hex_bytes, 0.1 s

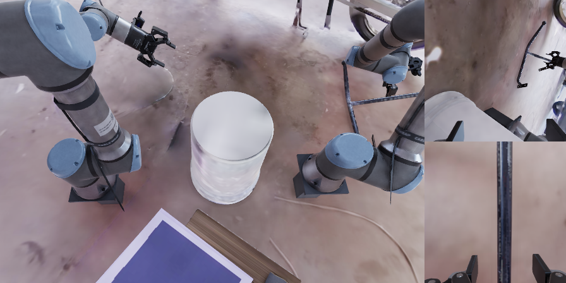R 864 965 777, 39 92 -5, -9 -1 -100, 61. L -155 724 737, 83 56 -10, 56 -78 27, 87. Camera 1104, 1 89 45, 100 -1 0

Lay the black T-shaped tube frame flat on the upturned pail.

7FD80788B8008008004D1800800800800800800012
